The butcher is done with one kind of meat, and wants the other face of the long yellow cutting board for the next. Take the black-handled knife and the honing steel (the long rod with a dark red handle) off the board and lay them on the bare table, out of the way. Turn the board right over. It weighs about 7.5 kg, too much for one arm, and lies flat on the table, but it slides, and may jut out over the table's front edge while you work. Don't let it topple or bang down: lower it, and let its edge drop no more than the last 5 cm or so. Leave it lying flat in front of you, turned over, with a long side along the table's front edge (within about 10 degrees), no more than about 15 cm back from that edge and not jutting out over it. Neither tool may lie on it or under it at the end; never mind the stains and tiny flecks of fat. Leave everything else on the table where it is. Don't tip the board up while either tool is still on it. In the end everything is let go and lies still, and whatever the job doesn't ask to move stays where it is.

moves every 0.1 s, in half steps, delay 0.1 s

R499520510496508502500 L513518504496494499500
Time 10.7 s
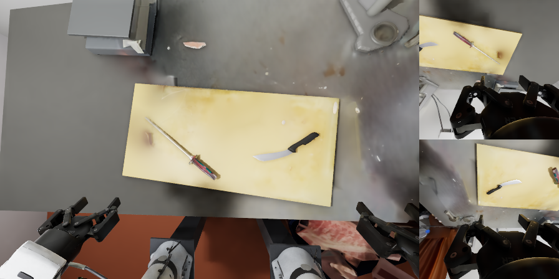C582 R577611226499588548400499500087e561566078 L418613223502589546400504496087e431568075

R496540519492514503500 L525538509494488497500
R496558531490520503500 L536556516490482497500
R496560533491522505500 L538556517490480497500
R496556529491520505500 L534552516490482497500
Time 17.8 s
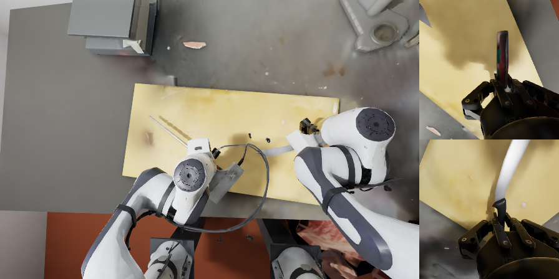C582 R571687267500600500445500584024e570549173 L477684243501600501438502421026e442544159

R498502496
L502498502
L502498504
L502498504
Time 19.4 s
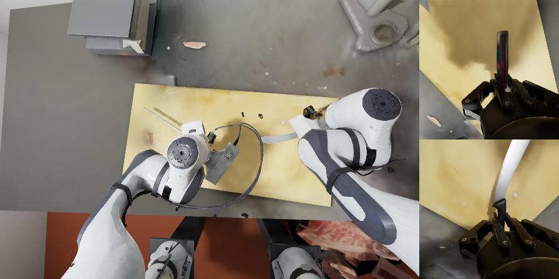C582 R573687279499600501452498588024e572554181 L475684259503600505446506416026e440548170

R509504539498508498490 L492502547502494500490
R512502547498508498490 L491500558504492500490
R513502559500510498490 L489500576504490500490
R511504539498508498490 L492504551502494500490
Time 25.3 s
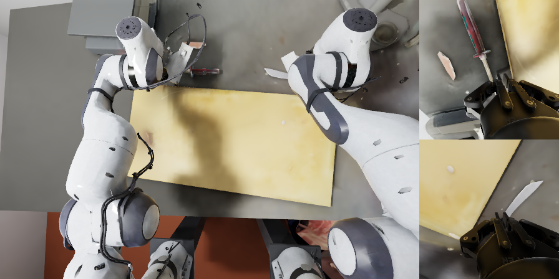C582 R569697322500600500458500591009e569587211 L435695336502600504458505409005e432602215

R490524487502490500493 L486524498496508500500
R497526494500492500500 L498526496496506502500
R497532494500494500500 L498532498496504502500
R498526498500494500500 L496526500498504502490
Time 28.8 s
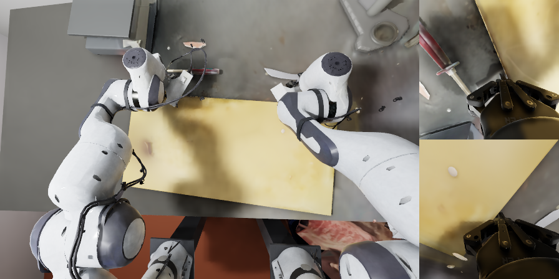C582 R564707305500600502450498587000e569577205 L433706320501600501451502413000e429587210

R494506452 L503504407e499428462
R492506455 L501506409492500499500e500444468
R495506456 L500504405494500501500e500440464
R495506458 L497508410492500499500
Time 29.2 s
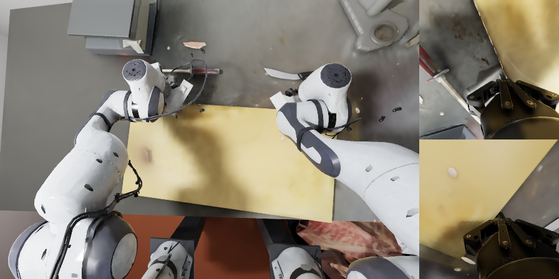C582 R563707298499600502450498586000e568572201 L433705313501600504451504413000e428580206

R497504458 L498512385490500499500e499440460
R500506448494500499500 L500498387e502426449
R498504452 L500504405490498501500
R495504462 L506512384488498501500e507448461
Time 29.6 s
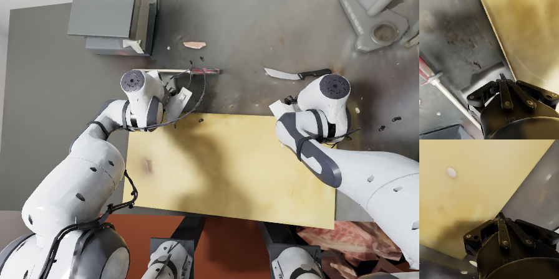C582 R563707292500600502449498586000e568569198 L433707303501600501450501413000e428576203

R492506455 L504496385e508432449
R500500500500500500500 L500500500500500500500
R500500500 L500500500500500500500
R501500506 L498500496
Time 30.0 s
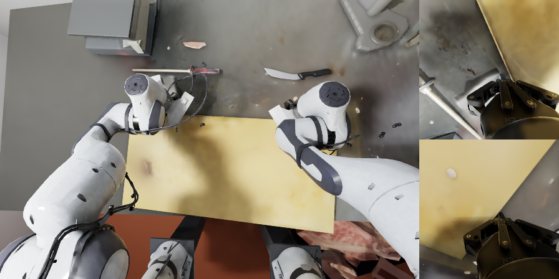C582 R563707290500600503449497586000e568567197 L434708301501600501450501413000e428575203

R501500496 L498498496
L497500508
L498504502
hold
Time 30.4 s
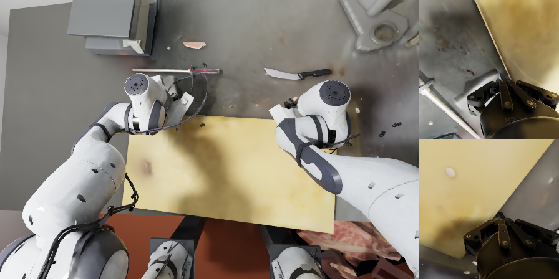C582 R563707289500600503449497586000e568567197 L434708300501600501450501413000e428575203

L496500502
L496500502
hold
hold
hold
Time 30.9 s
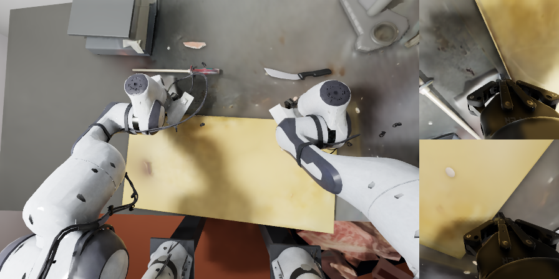C582 R563707290500600503449497586000e568567197 L434708300501600501450501413000e428575203

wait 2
R500500498 L500498496
R498500496 L503496492
R493500495 L504492485
R491500491 L506490481
R493498489 L503492477
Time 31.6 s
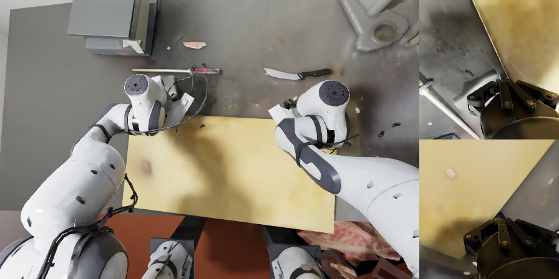C582 R562707289500600502449498586000e567567197 L434706299500600501450501413000e428574202

R492498487 L503496471
R491500479 L501500462
R493502475 L500504450
R496502470 L500506448
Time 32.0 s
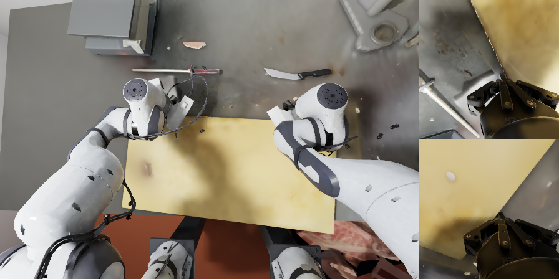C582 R560706288500600504449497586000e567566196 L434705296500600502450502413000e428570199

R498504470 L501508441e502476480
R496506464 L502504433
R494506468 L503506439494500499500
R491504477 L505508455
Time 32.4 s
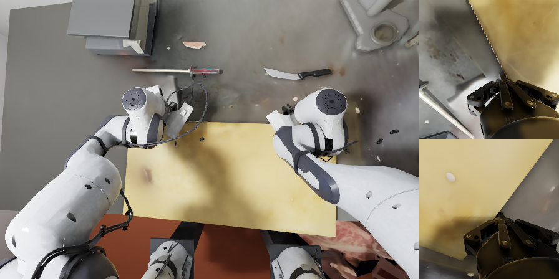C582 R560707283500600503449497586000e566564194 L434705289500600502450502413000e428567196

R495502474 L501508456
R496502470 L502508447
R498504470 L501506445
R497504472 L504508447
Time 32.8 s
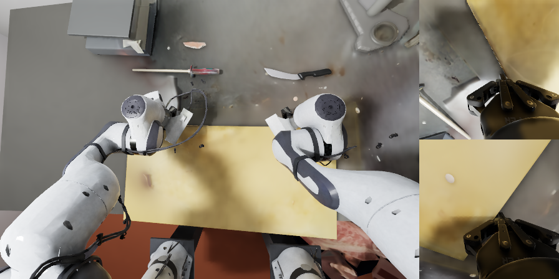C582 R559706280500600503449497586000e566562192 L434705284500600503450503413000e428564194

R495504474 L502508451
R491504479 L503508459
R489504479 L503508461
R492504481 L504506463
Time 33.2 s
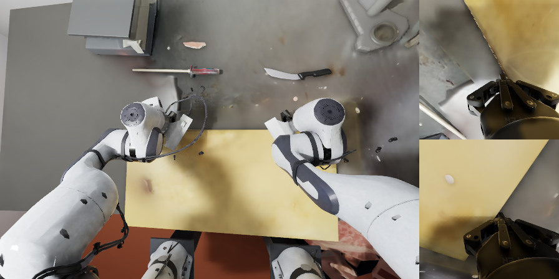C582 R558706278500600504449497586000e566561191 L433705280500600503450503413000e428562192

R497504478 L504508463
R499504478 L502508464
R498506480 L502508464
R493506479 L502506464
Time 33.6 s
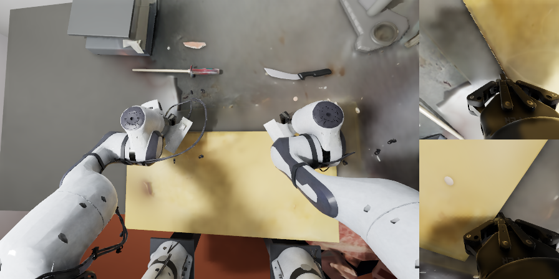C582 R558706277500600504449496586000e565561190 L433705277500600503450503413000e428561190

R492506481 L502508466
R492506483 L503508471
R496504486 L501508478
R499504488 L502508480
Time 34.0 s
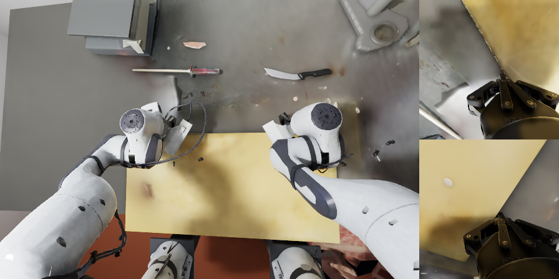C582 R557706276500600504449497586000e565560190 L433705276500600503450503413000e428560190

R494504487 L505508479
R494504487 L505508479
R494504487 L505508479
R497504488 L505508479
R499504488 L505508479
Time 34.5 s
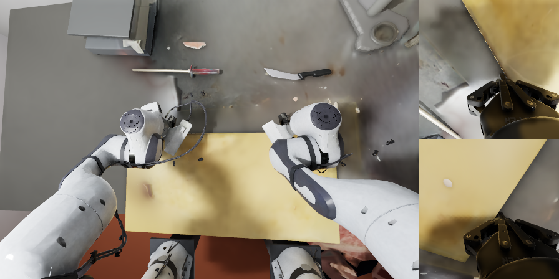C582 R556706276499600504449497586000e565560190 L433705276500600503450503413000e428560189

R499504488 L505508479
R499504488 L505508479
R499504488 L505508479
R499504488 L505508479
R498504486 L505508475
R498504486 L505508473
R498504484 L504508471
R498504484 L506508469
R498504484 L504508471
R498506486 L505508473
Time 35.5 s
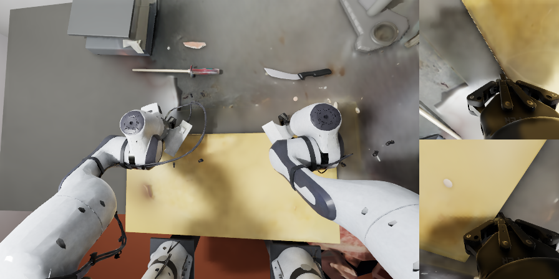C582 R556706275500600504449497586000e565560190 L433705275500600503450503413000e429560189

R498500498 L504504487
R499494510 L504498501
R498452514503492508514 L505466511497506494514
R498414514508484515506 L504434520502512488505
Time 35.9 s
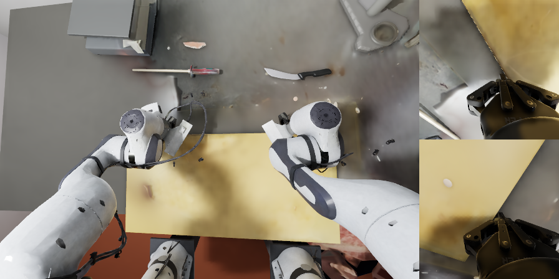C582 R556704278498600504447495585002e566558187 L434703276502600501448502414003e428559187

R515418476506482519512 L487424494506516483510
R528452446506480519500 L477440463508518481500
R524482447508484517506 L480462454508516481505
R526488448508486515506 L478480450508514483506
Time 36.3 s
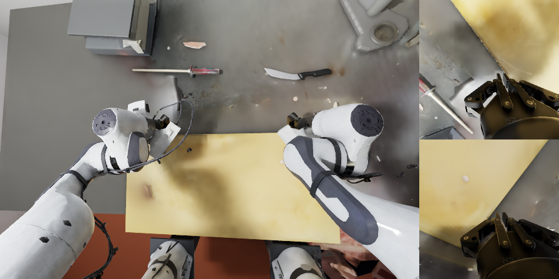C582 R561691271484598508438483577014e570551177 L430690272514599505440513421013e424553178

R525490442506486513506 L473492445506514485506
R534498435506486515505 L466500434508514485506
R525500457505490509500 L474498457507510489500
R521498459505490509505 L478496456507510489505
